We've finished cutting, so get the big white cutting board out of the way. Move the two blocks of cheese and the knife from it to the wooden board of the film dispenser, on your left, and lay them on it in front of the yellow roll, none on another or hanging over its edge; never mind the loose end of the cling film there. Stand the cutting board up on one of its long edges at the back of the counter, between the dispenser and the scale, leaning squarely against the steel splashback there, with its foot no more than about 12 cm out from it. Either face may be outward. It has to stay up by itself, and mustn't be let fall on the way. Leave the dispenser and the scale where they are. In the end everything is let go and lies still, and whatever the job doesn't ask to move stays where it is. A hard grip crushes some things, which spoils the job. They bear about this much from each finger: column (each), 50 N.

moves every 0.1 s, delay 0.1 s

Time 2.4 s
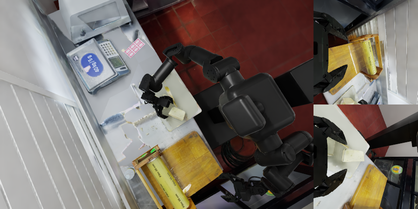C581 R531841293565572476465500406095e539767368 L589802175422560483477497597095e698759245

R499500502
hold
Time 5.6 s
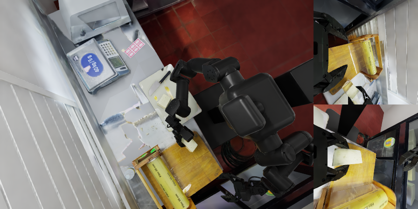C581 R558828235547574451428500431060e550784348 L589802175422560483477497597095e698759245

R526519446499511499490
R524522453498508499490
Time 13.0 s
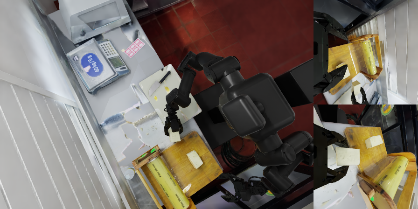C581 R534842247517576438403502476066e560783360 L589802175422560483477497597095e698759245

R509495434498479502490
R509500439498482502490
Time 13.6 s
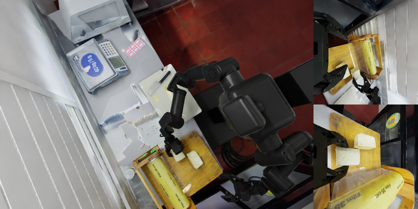C581 R541848217536576446416501446066e546785332 L589802175422560483477497597095e698759245

R502505493499499500516
R501500496499499500516
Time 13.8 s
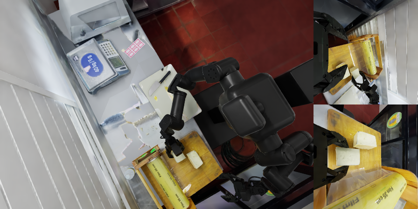C581 R541850216536576446416500446066e546785330 L589802175422560483477497597095e698759245

R501497497499499500514
R501498498499500500507
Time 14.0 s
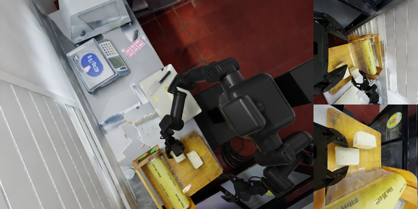C581 R541849216536576445417500445080e546785330 L589802175422560483477497597095e698759245

hold
hold
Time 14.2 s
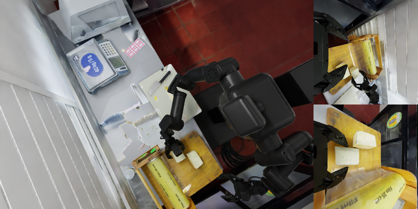C581 R541849216536576445416500445081e546785330 L589802175422560483477497597095e698759245

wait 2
R496488507499501499500
R491477515499502499500
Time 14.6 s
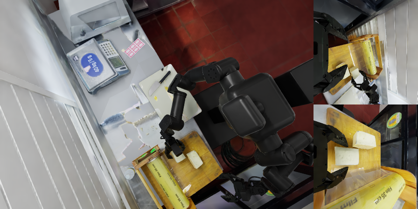C581 R541847216536575444416500445081e545785331 L589802175422560483477497597095e698759245

R480473534496509500492
R477471548492514500492
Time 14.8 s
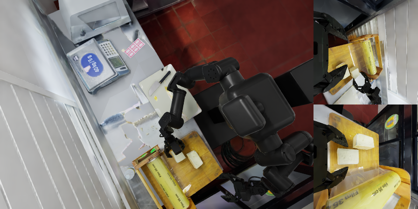C581 R538840220534573440414498449080e547784339 L589802175422560483477497597095e698759245

R476483563491519499489
R476490567490521498492
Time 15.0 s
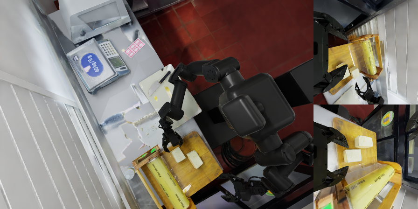C581 R531834231525567430408494462074e552783352 L589802175422560483477497597095e698759245

R479499571489523497492
R479504572488524498495
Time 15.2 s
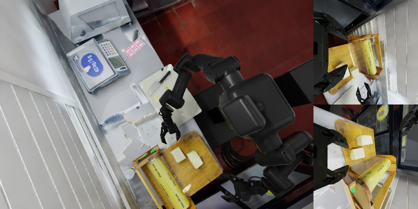C581 R525831243513559420403492478069e562781366 L589802175422560483477497597095e698759245

R483510574490524497494
R484512574491524496495e567480530
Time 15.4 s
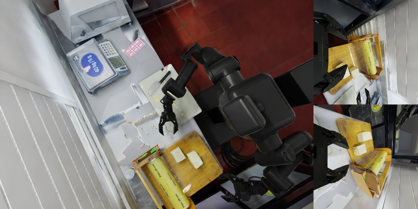C581 R520830256500550413400491496066e574777376 L589802175422560483477497597095e698759245

R488514574493522496494e562482519
R490514573495522495495
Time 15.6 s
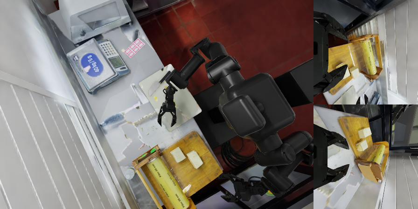C581 R517831270487544411401494512063e586773381 L589802175422560483477497597095e698759245

R492513573498519495494
R495513572500517495495
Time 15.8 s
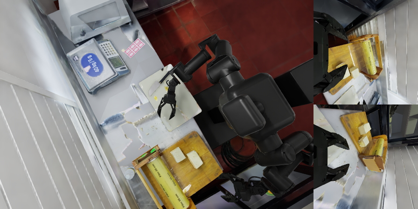C581 R514833284476542412403497525059e595769383 L589802175422560483477497597095e698759245

R497514572502516496494
R500515571504514495495e532483502
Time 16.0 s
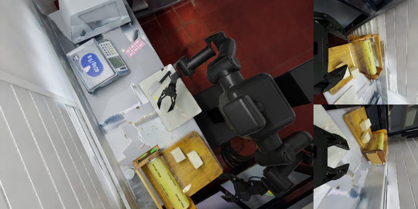C581 R513834294469542415406499533057e600766385 L589802175422560483477497597095e698759245

R504516571507512494494e527482502
R505514570508511495500
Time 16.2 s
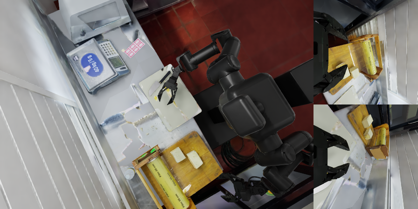C581 R512837312462547421410501544053e607761386 L589802175422560483477497597095e698759245

R508515570509509494500
R509516570510508493500
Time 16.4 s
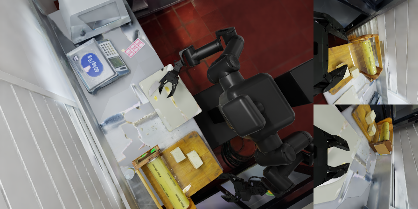C581 R513840326458553426413502550051e610757387 L589802175422560483477497597095e698759245

R509518569511508493500
R508518567511508493500
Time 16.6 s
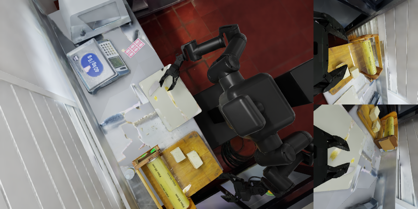C581 R515843339457560433417501555051e612753389 L589802175422560483477497597095e698759245

R506518557510506494500
R503518549509505495500e500498501
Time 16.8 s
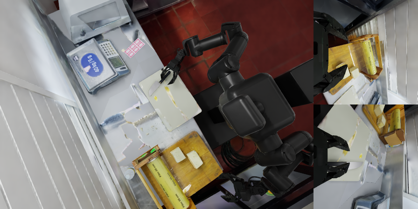C581 R515847351456567440419501559051e612751390 L589802175422560483477497597095e698759245

R499518530506504496500e497505499
R494516516504503498500
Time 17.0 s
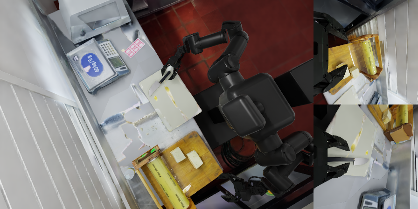C581 R516850359457571444421500562051e612751390 L589802175422560483477497597095e698759245

R496509505
R498503501
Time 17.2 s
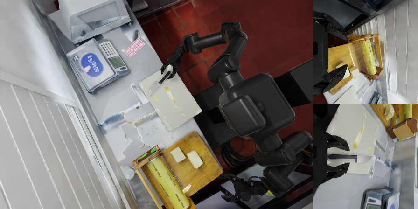C581 R515852360457572446422500562051e611752390 L589802175422560483477497597095e698759245

hold
hold
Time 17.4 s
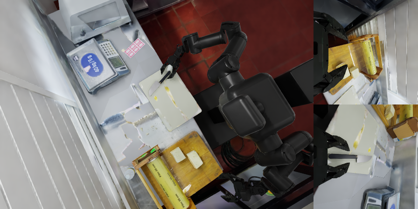C581 R515852360457572446422500562051e611753390 L589802175422560483477497597095e698759245

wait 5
R496509494
R492518488
R490519485
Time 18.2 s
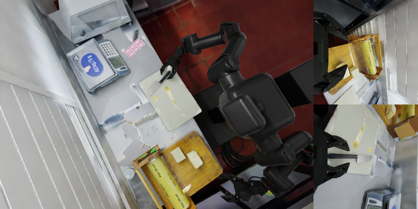C581 R514855359457573446422500562051e610754389 L589802175422560483477497597095e698759245

R490516487
R494509492
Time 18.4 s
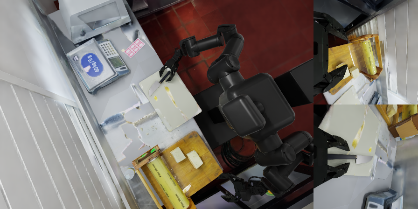C581 R512860355457572446422500562051e607758388 L589802175422560483477497597095e698759245

R497502497
hold
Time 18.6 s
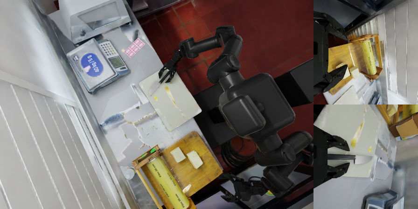C581 R511860355457572446422500562051e606759388 L589802175422560483477497597095e698759245

hold
R500500500499501500460
